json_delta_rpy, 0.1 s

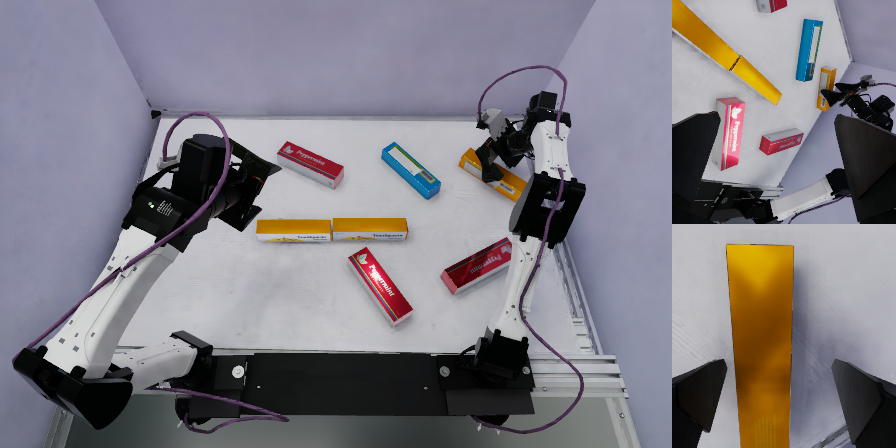R 542 -424 51, 39 36 -85, 74 -67 6, 91. L 286 149 318, 74 -20 -64, 50 -48 72, 91. Camera -160 6 960, 49 1 -87, 0 -100 -1

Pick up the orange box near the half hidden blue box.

{"right": {"position": {"x": -0.1, "y": -0.1, "z": 0.3}}, "left": {"grip": 1.00}}
